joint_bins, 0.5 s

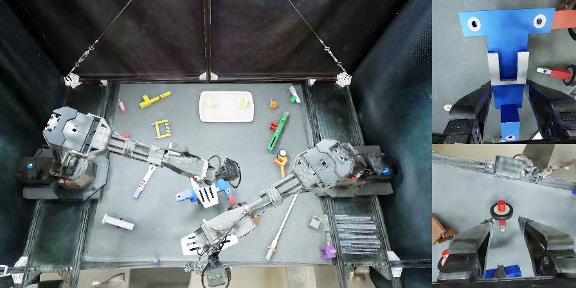R joints 27 36 -27 2 76 -73, -250 5 97, -5 4 -100, -19 98 5, 33. L joints -11 25 -4 0 69 -32, -88 28 84, 0 0 -100, -94 -35 0, 44. Camera -319 -5 974, 41 -2 -91, -2 -100 2

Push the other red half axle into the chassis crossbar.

129 131 129 126 125 129 139 128 128 128 128 128 128 0
